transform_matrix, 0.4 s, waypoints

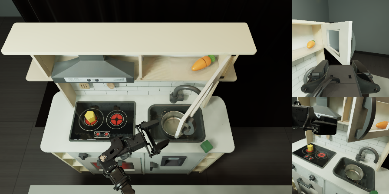R 204 -44 292, 40 -92 1, -92 -40 -1, 50. Camera 0 0 837, 51 -2 -86, -3 -100 0
matrix: -0.016 -0.918 0.397 0.204 0.009 -0.397 -0.918 -0.044 1.000 -0.012 0.014 0.292; gripper: 0.050

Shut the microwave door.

matrix: -0.052 -0.913 0.405 0.151 0.070 -0.408 -0.910 -0.075 0.996 -0.019 0.085 0.283
